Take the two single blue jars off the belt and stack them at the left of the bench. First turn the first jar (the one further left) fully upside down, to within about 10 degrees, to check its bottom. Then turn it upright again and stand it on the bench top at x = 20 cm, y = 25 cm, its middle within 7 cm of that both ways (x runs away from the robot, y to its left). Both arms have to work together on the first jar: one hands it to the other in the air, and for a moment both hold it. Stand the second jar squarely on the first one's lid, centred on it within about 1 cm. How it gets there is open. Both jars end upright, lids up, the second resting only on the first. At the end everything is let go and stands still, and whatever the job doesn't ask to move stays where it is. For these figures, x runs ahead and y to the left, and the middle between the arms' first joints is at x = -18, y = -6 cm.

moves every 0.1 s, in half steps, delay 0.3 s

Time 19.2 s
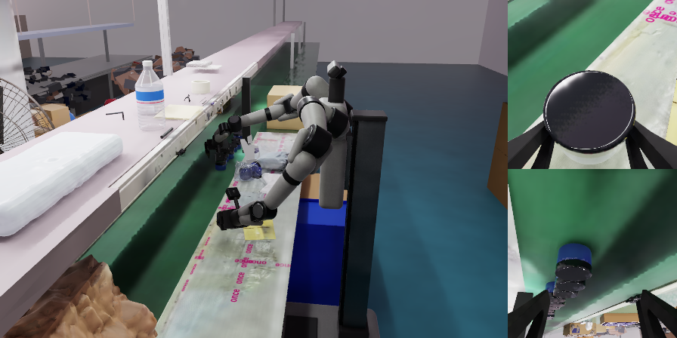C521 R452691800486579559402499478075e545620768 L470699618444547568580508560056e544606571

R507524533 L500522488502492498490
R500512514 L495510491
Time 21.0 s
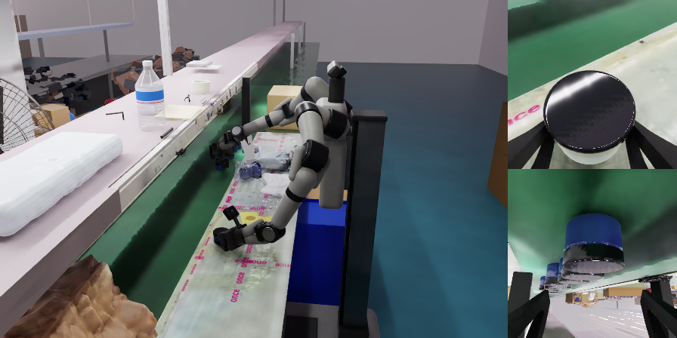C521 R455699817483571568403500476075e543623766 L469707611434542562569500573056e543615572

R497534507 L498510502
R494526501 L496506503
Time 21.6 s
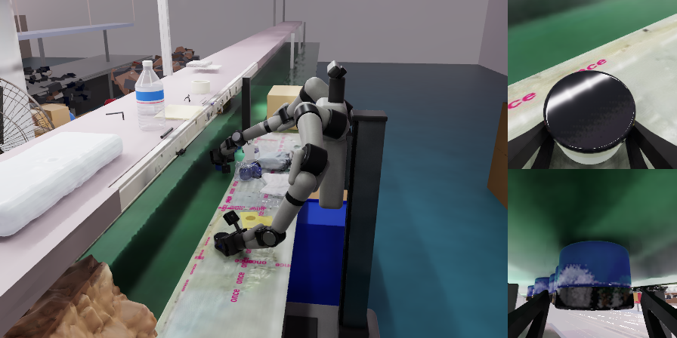C521 R455708821480571568404500472075e540628762 L469712611434543562568499573056e543618572

R500502500500500500481
R500502500500500500488
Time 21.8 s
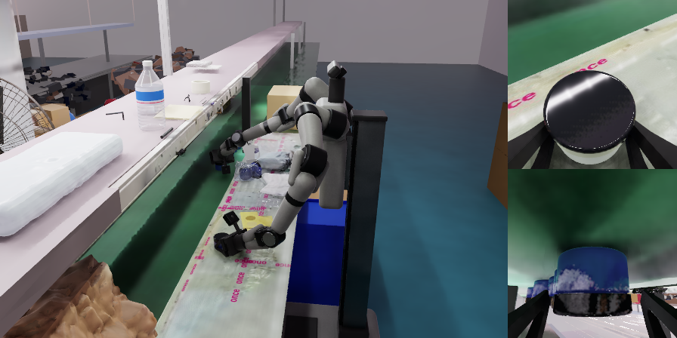C521 R455708821480571568404500471064e540629762 L469712611434543562568499573056e542619573

R502502500500500500488
R502502500500500500488
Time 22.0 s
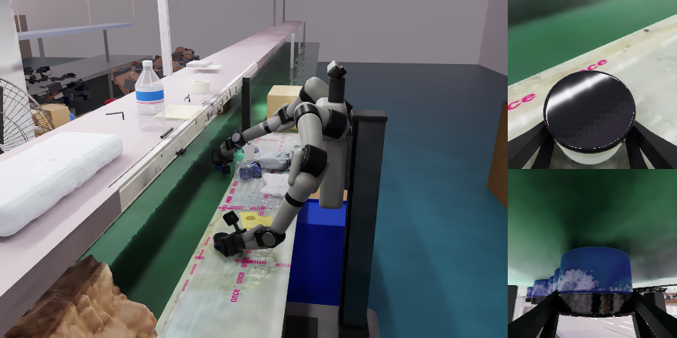C521 R455708821480571568404500471057e540629762 L469712611434543562568499573056e542619573

hold
hold
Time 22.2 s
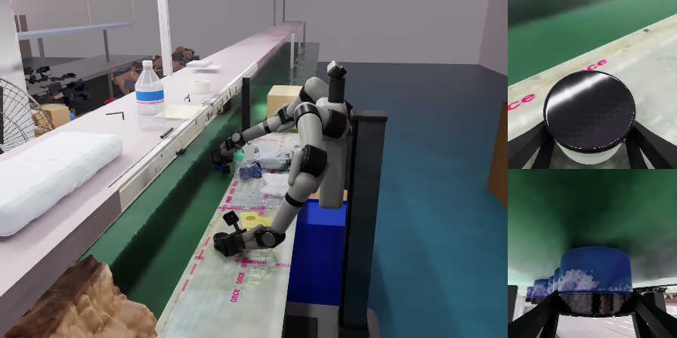C521 R455708821480571568404500471057e540629762 L469712611434543562568500573056e542619573

hold
R500492500 L500498498500500500534
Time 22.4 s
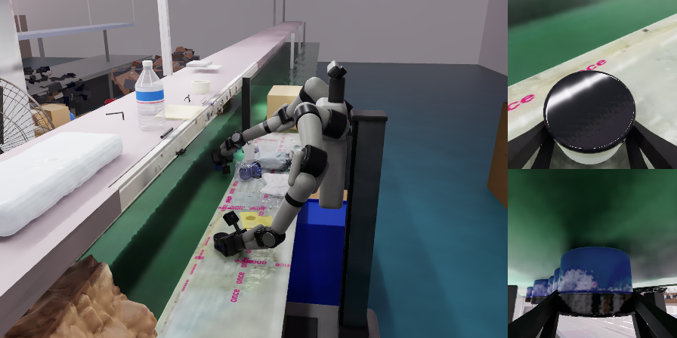C521 R455708821480571568404500471057e540629762 L469712611434543562569500573056e542619573

R500482500 L500498498500500500534
R501448496 L500498498500500500526
R501420492 L500498498500500500506
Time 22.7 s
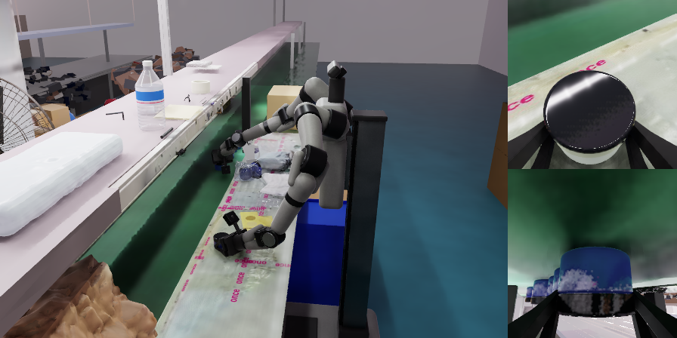C521 R455708821480571568404500471057e540628762 L469712611434543562569500573064e542619573

R491398467 L502498498
R486394443 L504496497
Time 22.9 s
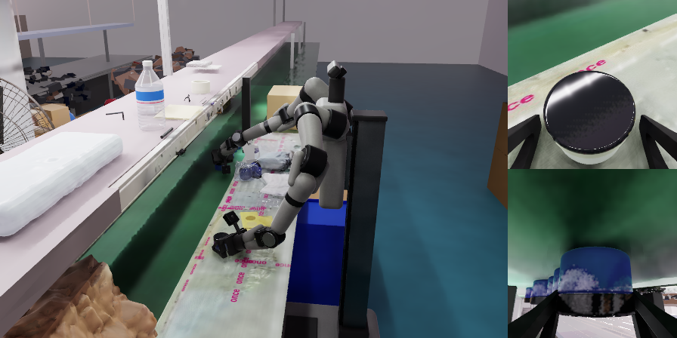C521 R456707819480572567405501470057e542627764 L469712611434543562569500573089e542619573

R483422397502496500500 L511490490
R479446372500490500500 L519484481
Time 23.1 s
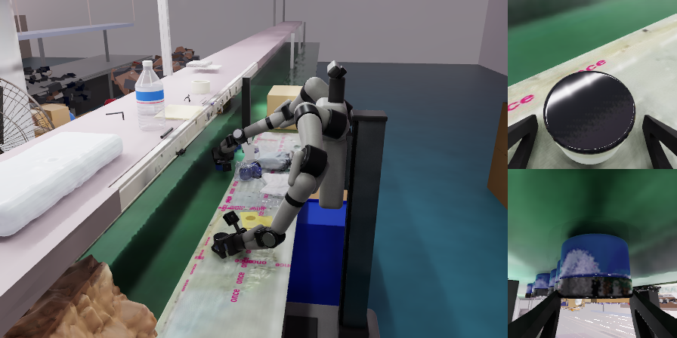C521 R455698816480571567404501471042e545622767 L469712612434542562569500573089e542619573

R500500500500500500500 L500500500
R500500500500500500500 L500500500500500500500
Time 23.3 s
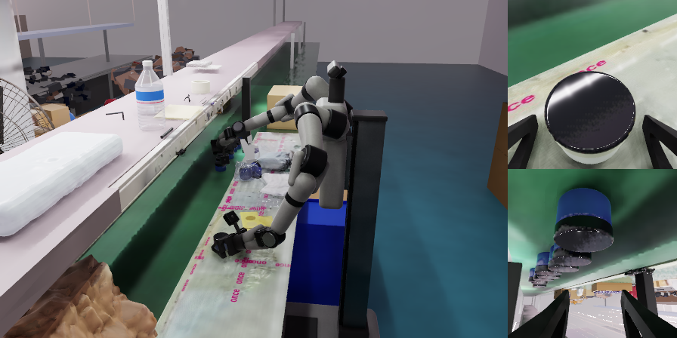C521 R452689807478570568405500470043e547617769 L469711611434542562569500573089e543618572

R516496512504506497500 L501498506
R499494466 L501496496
